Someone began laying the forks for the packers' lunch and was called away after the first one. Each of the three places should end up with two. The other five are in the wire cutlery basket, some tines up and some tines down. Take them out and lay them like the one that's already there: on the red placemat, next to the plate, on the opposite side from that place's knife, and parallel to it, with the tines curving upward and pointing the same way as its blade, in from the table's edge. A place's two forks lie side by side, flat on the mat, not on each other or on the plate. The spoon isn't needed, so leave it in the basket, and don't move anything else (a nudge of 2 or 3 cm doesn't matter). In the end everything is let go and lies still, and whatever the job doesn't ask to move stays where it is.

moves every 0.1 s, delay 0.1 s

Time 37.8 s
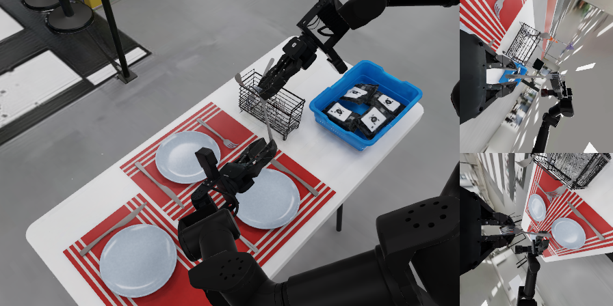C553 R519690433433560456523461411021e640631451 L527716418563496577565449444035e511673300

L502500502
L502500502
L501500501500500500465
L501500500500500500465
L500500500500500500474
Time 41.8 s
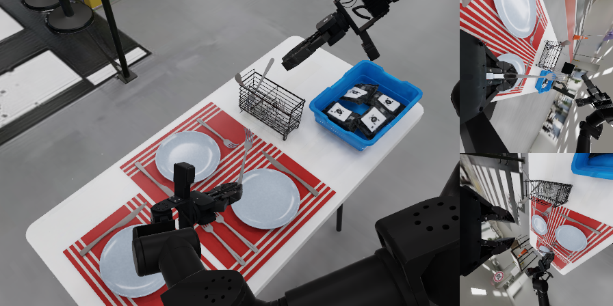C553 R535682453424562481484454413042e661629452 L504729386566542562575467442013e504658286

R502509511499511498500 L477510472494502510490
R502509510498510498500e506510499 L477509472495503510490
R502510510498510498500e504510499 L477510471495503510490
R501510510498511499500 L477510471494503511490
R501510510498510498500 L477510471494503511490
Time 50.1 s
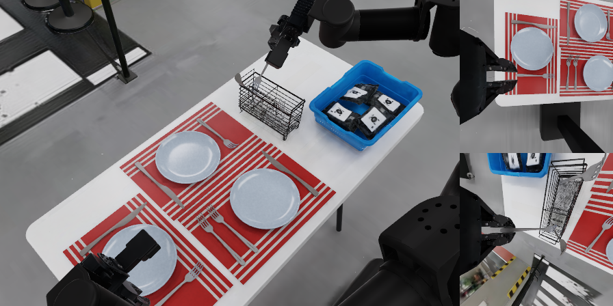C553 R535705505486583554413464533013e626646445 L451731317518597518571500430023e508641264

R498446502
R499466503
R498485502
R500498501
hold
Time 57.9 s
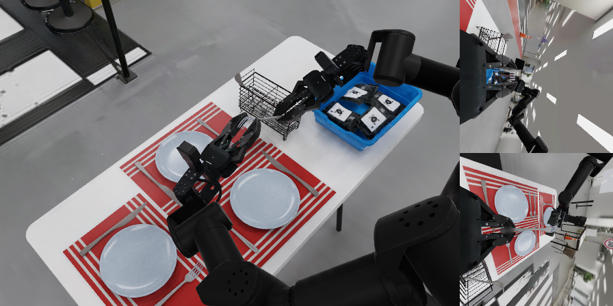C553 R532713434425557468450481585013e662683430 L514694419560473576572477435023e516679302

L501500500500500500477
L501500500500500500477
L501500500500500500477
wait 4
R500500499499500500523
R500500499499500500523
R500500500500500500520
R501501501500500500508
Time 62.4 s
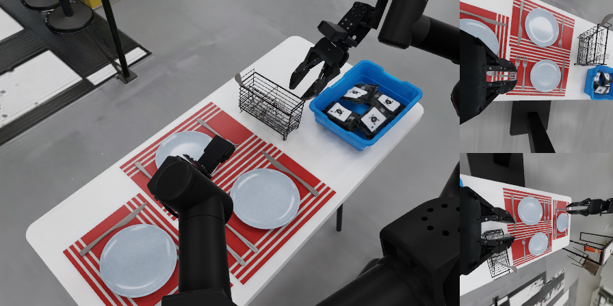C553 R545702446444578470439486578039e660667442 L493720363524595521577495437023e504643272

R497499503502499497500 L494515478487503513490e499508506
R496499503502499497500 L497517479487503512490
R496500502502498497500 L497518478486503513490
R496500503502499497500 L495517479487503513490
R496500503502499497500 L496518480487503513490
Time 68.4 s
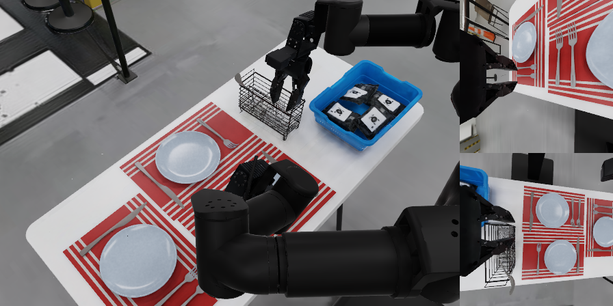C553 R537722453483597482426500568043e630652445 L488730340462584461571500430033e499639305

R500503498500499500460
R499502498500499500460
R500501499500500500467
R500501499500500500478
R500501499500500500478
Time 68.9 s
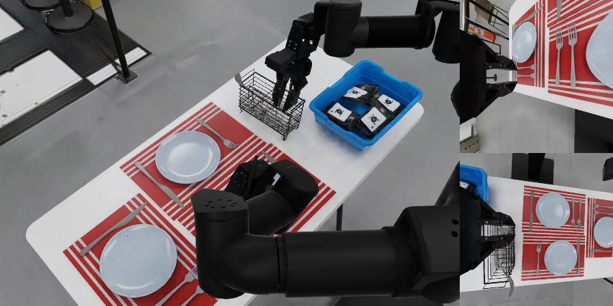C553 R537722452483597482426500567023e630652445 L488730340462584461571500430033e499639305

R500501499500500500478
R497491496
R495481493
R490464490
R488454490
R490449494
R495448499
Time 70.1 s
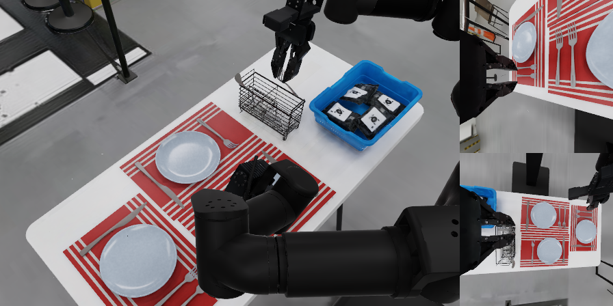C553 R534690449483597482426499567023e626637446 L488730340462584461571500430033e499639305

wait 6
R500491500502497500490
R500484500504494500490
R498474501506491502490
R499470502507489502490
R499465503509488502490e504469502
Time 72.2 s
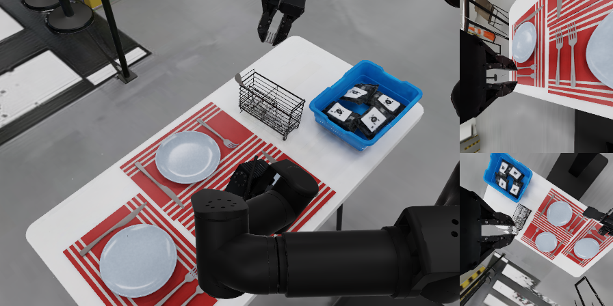C553 R522665453477597510404476511023e623617444 L488730340462584461571500430033e499639305

R489537502508487501490
R491537502508487501490
R492537502508488501490
R493537503508488501490
R493538502508488501490
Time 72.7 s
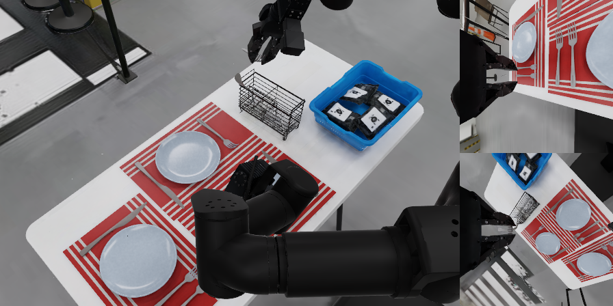C553 R516682454470594519405473485023e622623445 L488730340462584461571500430033e499639305

R494538502508488501490
R494538501508487501490
R494538501508487501490
R495538501508488501490
R496538501508488501490
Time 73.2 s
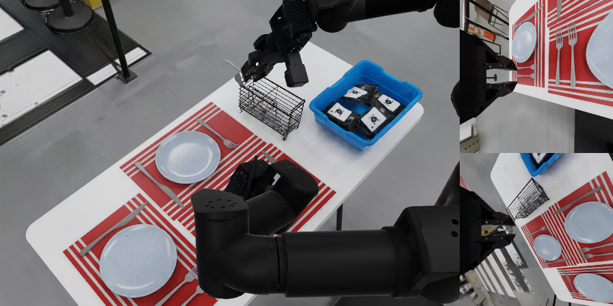C553 R513697456463589525411473462023e622629445 L488730340462584461571500430033e499639305

R496539500508488501490
R496539500508488500490
R496539500508487500490
R496538500509487501490
R498539500509488501490e498520497
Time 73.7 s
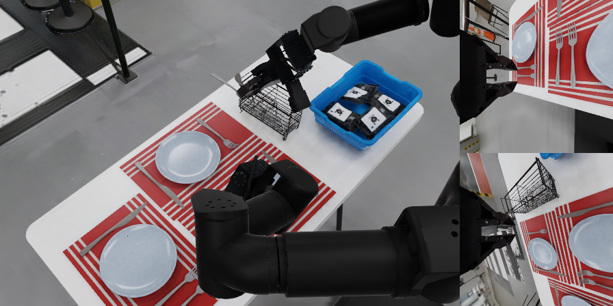C553 R509715457454584529423479439023e620635444 L488730340462584461571500430033e499639305

R498539499505492500490e496522495
R499540498501496500490
R497538499
R499540499
R499538499
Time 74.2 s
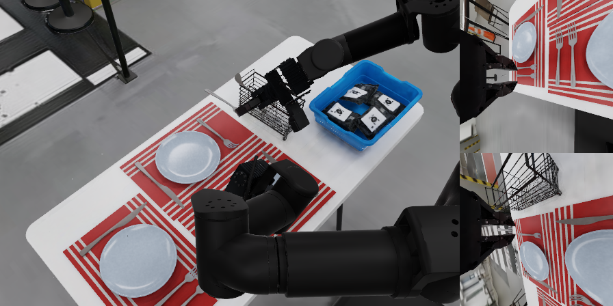C553 R507733457449581530430482430023e618644441 L488730340462584461571500430033e499639305

R500536499
R500533499
R501531498
R501527498
R501525499
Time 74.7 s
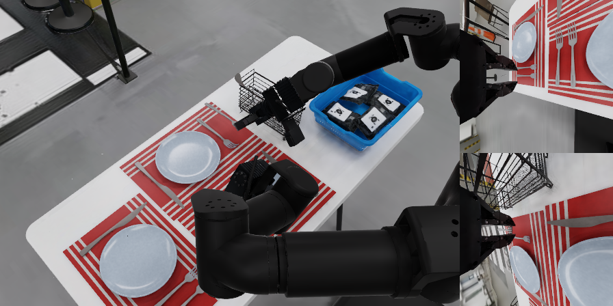C553 R507750457449581530430482431023e613653435 L488730340462584461571500430033e499639305

R501520499
R502518498
R501513498
R500510498
R500506499
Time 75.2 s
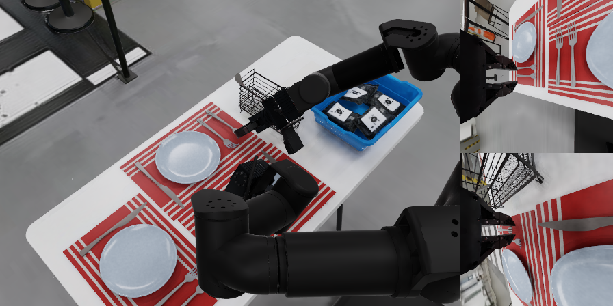C553 R507757457450581530430482431023e611657432 L488730340462584461571500430033e499639305

R501505499e501508497
R501504499500500499514e502507498
R501503498499501500511
R501502499499500500509
R501502498
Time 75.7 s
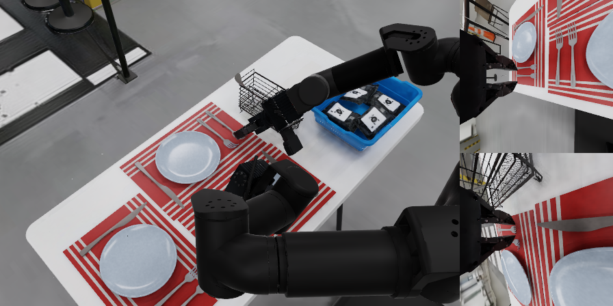C553 R507758457450581530430483431031e611659431 L488730340462584461571500430033e499639305

hold
hold
hold
R502495499
R503489498
R506472497
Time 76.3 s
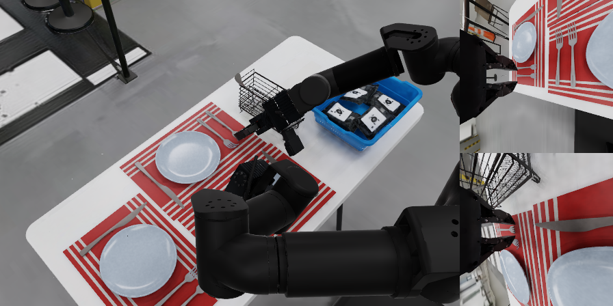C553 R508757456450582530430483431032e614657434 L488730340462584461571500430033e499639305

R508460495
R509451494
R510448493
R508454494
R506462495
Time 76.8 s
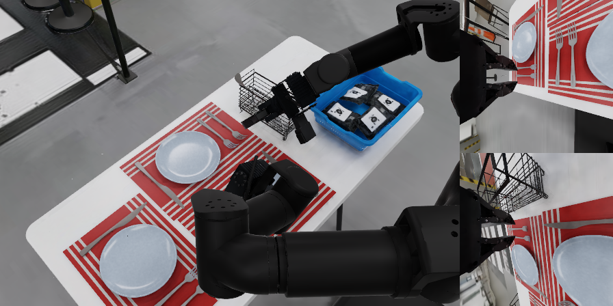C553 R513738453451582530430483431032e622650442 L488730340462584461571500430033e499639305

R503480497
R500492500e503502501
Re501504499
hold
hold
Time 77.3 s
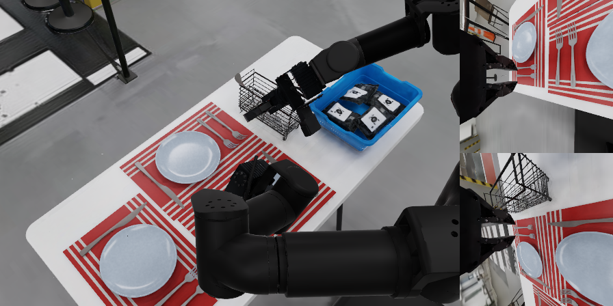C553 R514731452450581529430482430032e626647445 L488730340462584461571500430033e499639305

hold
hold
hold
hold
hold
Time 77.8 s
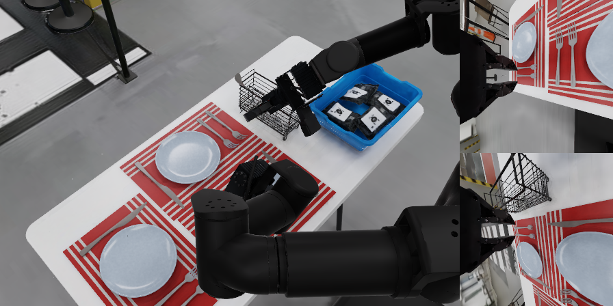C553 R514731452450581529430482430032e626647445 L488730340462584461571500430033e499639305

hold
hold
hold
hold
hold
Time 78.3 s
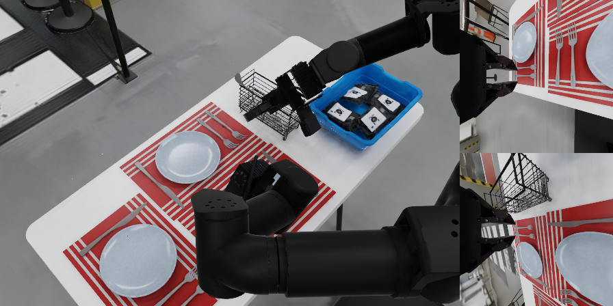C553 R514731452450581530430482430032e626647445 L488730340462584461571500430033e499639305

hold
hold
hold
hold
hold
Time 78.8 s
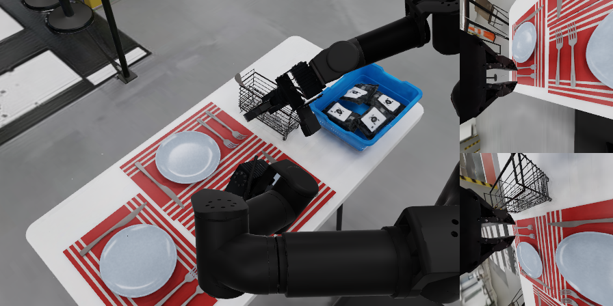C553 R514731452450581530430482430032e626647445 L488730340462584461571500430033e499639305

done
